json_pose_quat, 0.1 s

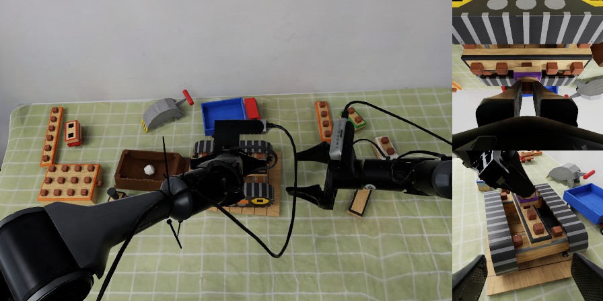R 341 -113 106, 26 88 -41, 96 -28 0, 77. L 380 24 107, 64 -2 -77, 3 100 0, 12. Camera 13 -3 711, 54 5 -84, 1 -100 -5
{"right": {"position": [0.341, -0.113, 0.106], "rotation": [0.328, -0.672, -0.502, -0.435], "gripper": 0.077}, "left": {"position": [0.380, 0.024, 0.107], "rotation": [0.342, 0.016, 0.940, -0.006], "gripper": 0.012}}

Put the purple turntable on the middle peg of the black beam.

{"left": {"position": [0.379, 0.024, 0.104], "rotation": [0.339, 0.019, 0.941, -0.006], "gripper": 0.000}}
